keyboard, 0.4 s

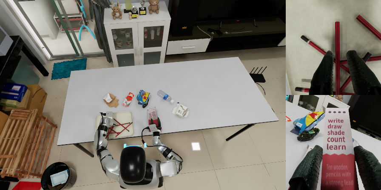R 90 1076 472, -3 -1 100, 92 -39 2, 42. L -271 1146 463, -19 94 29, 98 20 2, 18. Camera 1185, 0 84 54, 100 0 0

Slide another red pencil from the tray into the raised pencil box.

R> a36 r26 s32 i19 q5 l13 x42 L> a4 f18 w5 x1
